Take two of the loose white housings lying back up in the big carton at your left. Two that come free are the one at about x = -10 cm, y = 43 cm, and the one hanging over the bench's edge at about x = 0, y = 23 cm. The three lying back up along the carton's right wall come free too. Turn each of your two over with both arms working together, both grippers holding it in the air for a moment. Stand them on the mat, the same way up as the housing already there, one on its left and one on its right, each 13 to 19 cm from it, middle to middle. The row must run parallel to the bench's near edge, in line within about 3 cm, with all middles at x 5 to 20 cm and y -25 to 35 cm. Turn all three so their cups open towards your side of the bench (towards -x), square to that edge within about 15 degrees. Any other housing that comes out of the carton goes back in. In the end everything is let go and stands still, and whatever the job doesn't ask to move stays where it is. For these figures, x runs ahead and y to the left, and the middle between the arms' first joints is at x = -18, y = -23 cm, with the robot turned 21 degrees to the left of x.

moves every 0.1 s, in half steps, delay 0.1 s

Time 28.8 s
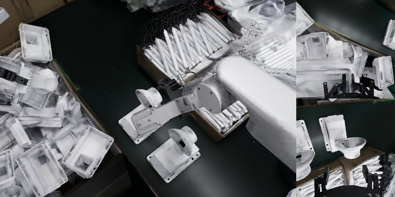C564 R512675332468589532453456577070e584607250 L413687355546588510581462456008e384581285

R527476467497508513500 L489450493
R525472461496510517500 L489436491e495474465
R530474467496510514500 L488436495e491480461
R526476468496510514500 L515438506510502494493
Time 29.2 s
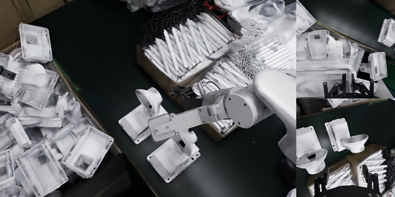C564 R517670324462587532464454581070e594608240 L410676353546588510582463456008e385574281

R524472467494510515500 L535438510518504493493
R527472467494510515500 L543436511519504492493
R527474470496510514500 L547440510518504490493e480504451
R527474470493510514500 L550444510521504490493e473518449
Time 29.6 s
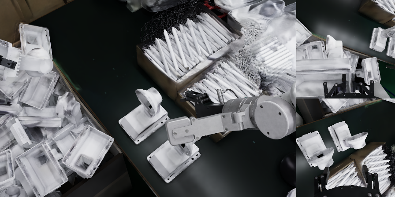C564 R522664317455583532474454585070e600608232 L416664355550585518579464450008e384570274

R525474471493510514500 L560444512523504486493
R525472474494512515500 L559446511523504486493
R524472475493512516500 L555448509524506488493
R523474478493510514500 L552454506522506489493e479530463
